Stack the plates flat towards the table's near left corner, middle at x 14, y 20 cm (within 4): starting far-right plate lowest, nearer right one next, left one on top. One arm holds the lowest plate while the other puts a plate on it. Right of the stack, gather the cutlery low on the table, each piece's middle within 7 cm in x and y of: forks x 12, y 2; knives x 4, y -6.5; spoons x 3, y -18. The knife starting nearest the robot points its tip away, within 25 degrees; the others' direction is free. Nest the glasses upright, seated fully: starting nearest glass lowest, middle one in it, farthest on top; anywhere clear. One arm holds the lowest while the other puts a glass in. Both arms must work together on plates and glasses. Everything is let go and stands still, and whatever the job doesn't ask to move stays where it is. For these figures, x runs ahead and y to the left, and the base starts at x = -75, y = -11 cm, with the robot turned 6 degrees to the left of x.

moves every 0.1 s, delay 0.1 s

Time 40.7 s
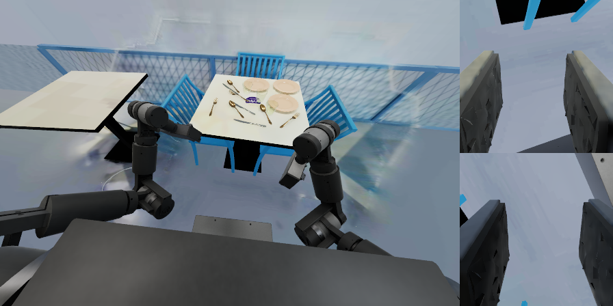C555 R563639307500600500444500417027e579611265 L459630358532587537591482464025e429611283 E506554

B518498507
B519498508
B519498508
B519497508
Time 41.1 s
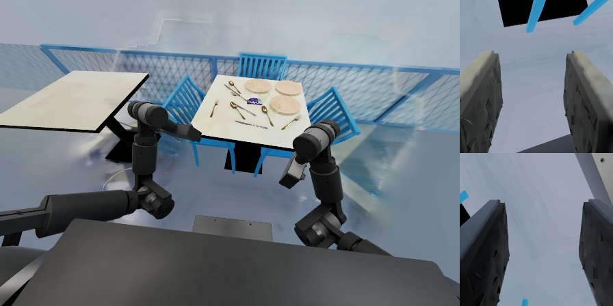C556 R561638309500600500444500417027e577610266 L457630360532587537591482464025e427611284 E506554

B519497508
B519497508
B519497508
B519498508
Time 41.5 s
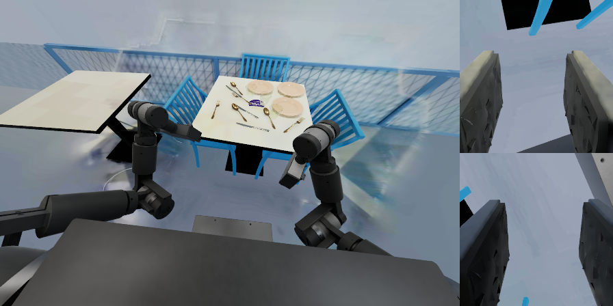C555 R561637309500600500444500417027e577609266 L457628360532587537591482464025e427609284 E506554

B519498508
B519497508
B519497508
B519497508
